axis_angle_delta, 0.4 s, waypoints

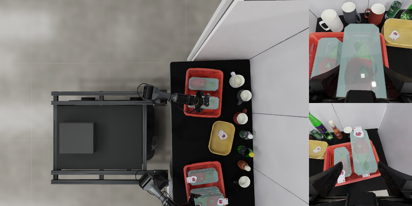R 237 -391 263, 70 -3 -71, -7 -100 -2, 98. L 286 267 157, 52 -5 -85, -9 -100 1, 85. Camera -14 244 2011, -2 1 -100, 100 -1 -2

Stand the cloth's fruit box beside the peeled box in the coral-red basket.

right position: -0.3 -1.5 0.2; rotation: -0.21 -0.13 -0.97 3.7; gripper: 10.0
left position: 0.7 0.3 -4.1; rotation: -0.04 -0.98 0.21 2.4; gripper: 7.5
